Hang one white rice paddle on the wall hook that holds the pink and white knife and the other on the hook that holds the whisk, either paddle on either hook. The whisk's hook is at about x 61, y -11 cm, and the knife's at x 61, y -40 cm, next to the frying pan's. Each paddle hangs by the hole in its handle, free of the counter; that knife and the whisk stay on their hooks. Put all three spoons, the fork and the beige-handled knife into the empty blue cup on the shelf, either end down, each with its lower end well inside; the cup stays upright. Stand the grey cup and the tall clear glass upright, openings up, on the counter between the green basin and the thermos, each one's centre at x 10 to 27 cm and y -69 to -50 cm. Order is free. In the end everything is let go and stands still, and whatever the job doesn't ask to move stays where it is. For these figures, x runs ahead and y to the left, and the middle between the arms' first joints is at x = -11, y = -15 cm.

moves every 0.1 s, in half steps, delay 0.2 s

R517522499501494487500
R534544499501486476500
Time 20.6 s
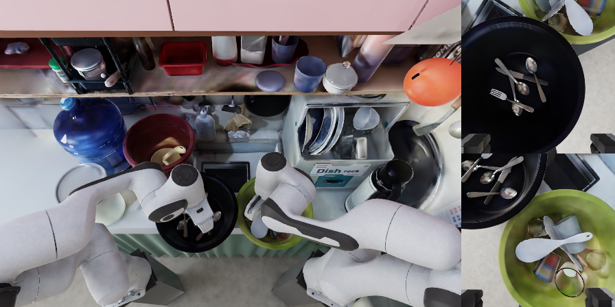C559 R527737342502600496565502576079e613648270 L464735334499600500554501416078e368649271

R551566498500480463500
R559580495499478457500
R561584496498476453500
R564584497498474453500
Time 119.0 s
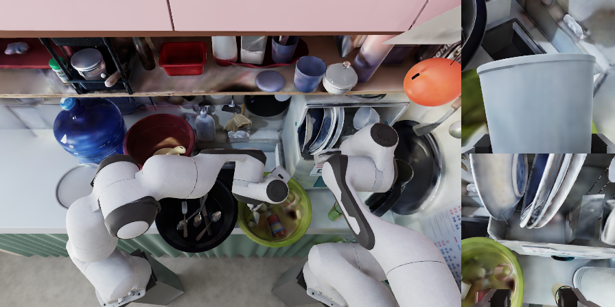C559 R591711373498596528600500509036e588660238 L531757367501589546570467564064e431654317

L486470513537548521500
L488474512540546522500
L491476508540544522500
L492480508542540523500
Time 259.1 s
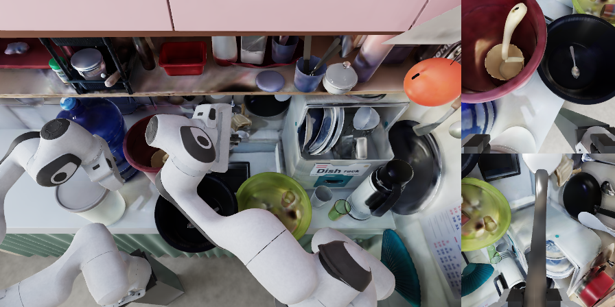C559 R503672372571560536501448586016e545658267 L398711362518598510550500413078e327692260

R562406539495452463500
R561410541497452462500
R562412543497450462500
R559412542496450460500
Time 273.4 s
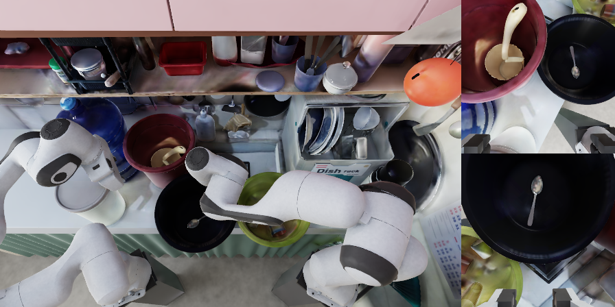C559 R481736362511597520430494571028e572643295 L398711362518598510550500413078e327692260

R481596486494514507500
R485582489495512504500
R482586488493512505505
R480588489494512507505
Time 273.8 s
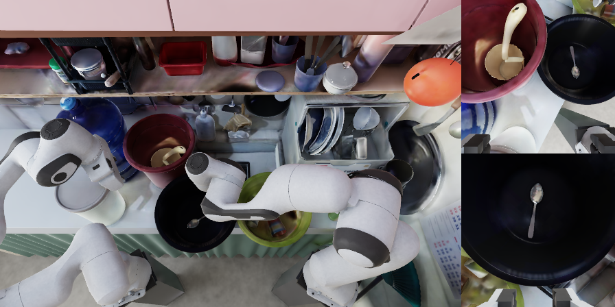C559 R478748360509598515433495574028e570645304 L398711362518598510550500413078e327692260

R477594486492514508500
R483578490494512507500
R483582490492512508500
R481586491492512508500
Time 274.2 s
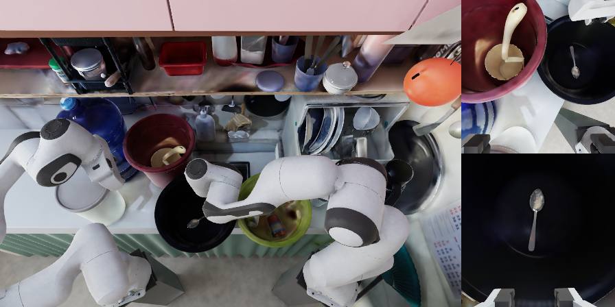C559 R475759357507599510436497577031e567648314 L398711362518598510550500413078e327692260

R478590490492514508500e465538561
R479576492494512507500e468534548
R480568493496512506505
R480556498498510505505
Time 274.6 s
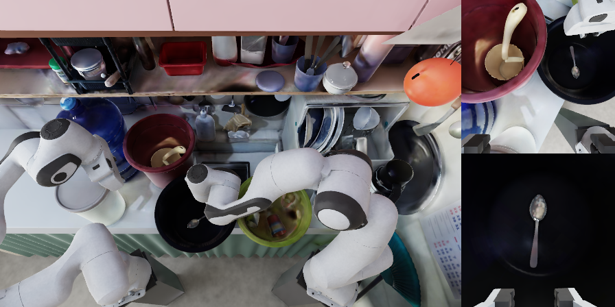C559 R472771355504600504438499579031e563653322 L398711362518598510550500413078e327692260

R481546502498510505500
R484540503498510505500
R486534504500508504500
R489528505500508504500
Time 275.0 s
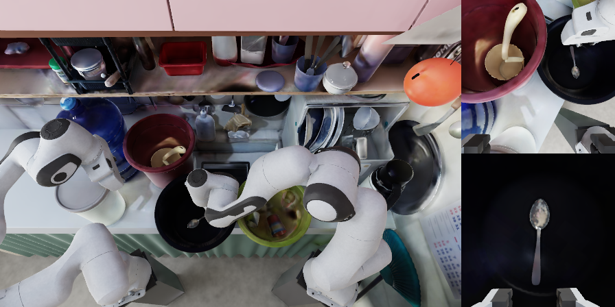C559 R470779353503600501440501580034e560657328 L398711362518598510550500413078e327692260

R489522505502508504500
R489520505502508504500
R491518504502508504500
R491518504502508504500
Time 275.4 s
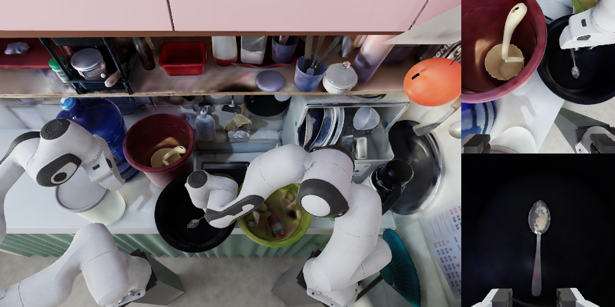C559 R469783353502600499441502581034e558659331 L398711362518598510550500413078e327692260

R493514505502506504500
R494508507503506503500
R494504507503506503500
R495500509503506503500
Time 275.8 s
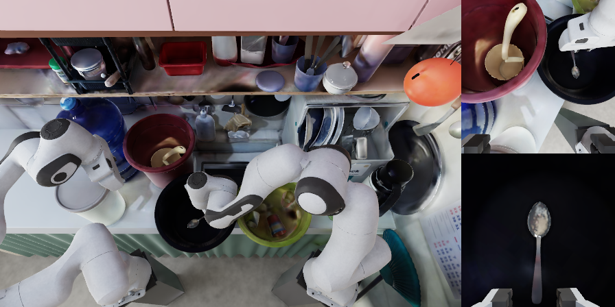C559 R468786352501600498442502581034e557661332 L398711362518598510550500413078e327692260

R497498508503506503500
R497498508503506503500
R498498505
hold
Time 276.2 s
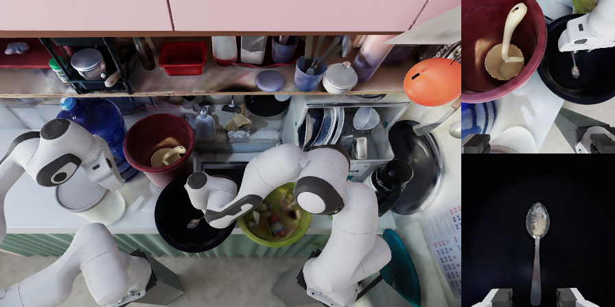C559 R468786353500600499443501582034e557661332 L398711362518598510550500413078e327692260

hold
hold
hold
R504530500500500500496
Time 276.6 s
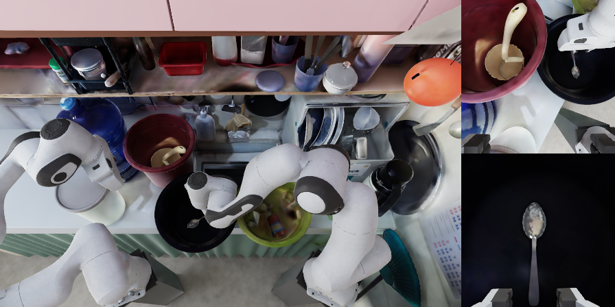C559 R467786353500600499444500583034e557661333 L398711362518598510550500413078e327692260

R504560500
R506582498
R504574494497500499505
R499568494
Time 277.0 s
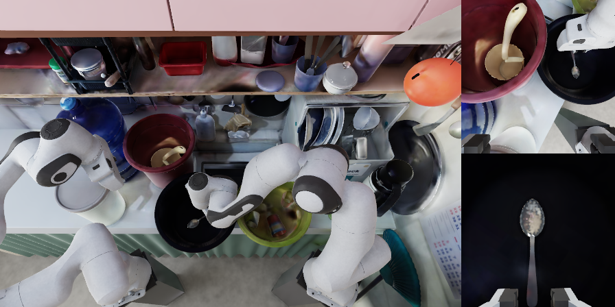C559 R468791354500600501444499583029e555663334 L398711362518598510550500413078e327692260

R494554496
R491544499
R491536499
R491532499
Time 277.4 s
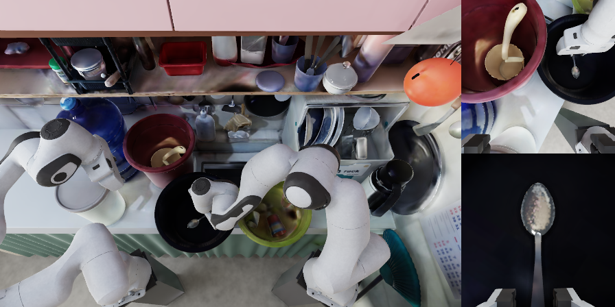C559 R469800353500600499444501583029e552668338 L398711362518598510550500413078e327692260

R492526501
R492524501
R492522501
R492520501
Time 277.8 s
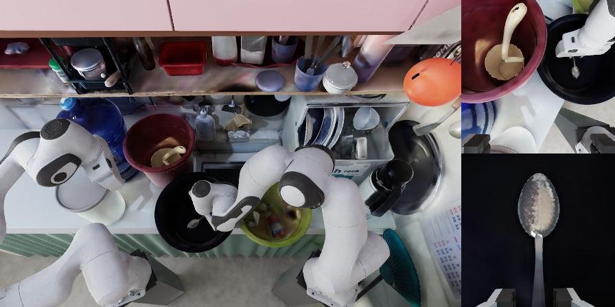C559 R469805353500600499444501583029e550671339 L398711362518598510550500413078e327692260

R492520501
R494516501
R494510502
R494506502
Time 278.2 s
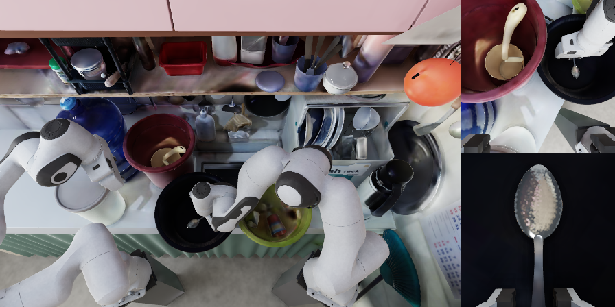C559 R469808353500600499444501583029e548673340 L398711362518598510550500413078e327692260

R494502502
R494500501
R494500501
R494500501
